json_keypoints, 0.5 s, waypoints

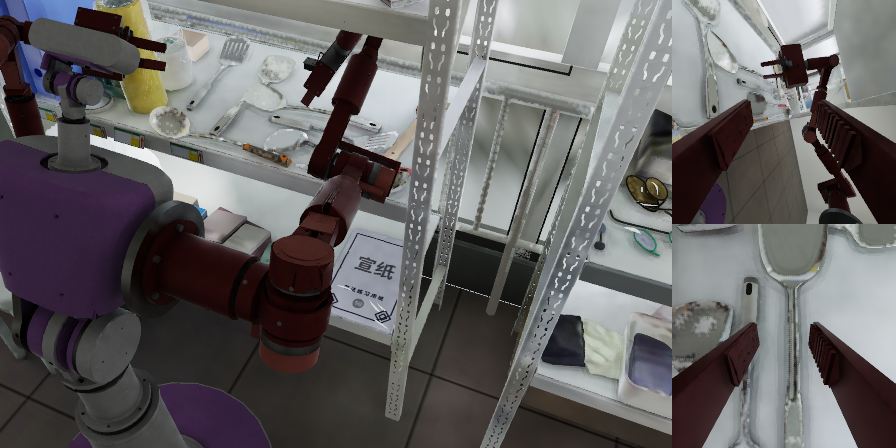R 751 -74 65, -1 49 -87, 100 3 0, 43. L 549 183 214, 46 -85 -26, -20 -38 90, 52. Base. Head 0 46. Camera -345 -619 867, 64 28 -71, 40 -92 0
{"right": {"points": [751.8, -132.6, 169.5, 719.2, -74.8, 64.6, 782.4, -73.3, 65.0]}, "left": {"points": [493.3, 285.0, 244.6, 541.7, 169.5, 246.3, 555.7, 196.7, 181.5]}, "base": [0.0, 0.0, 0.000], "head": [0.000, 0.798]}

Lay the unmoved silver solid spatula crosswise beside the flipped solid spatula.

{"right": {"points": [751.8, -132.6, 169.5, 718.9, -74.9, 64.6, 782.7, -73.2, 65.0]}, "left": {"points": [490.8, 276.2, 257.2, 534.7, 158.9, 259.8, 563.8, 190.4, 202.3]}, "base": [0.0, 0.0, -0.001], "head": [0.000, 0.796]}
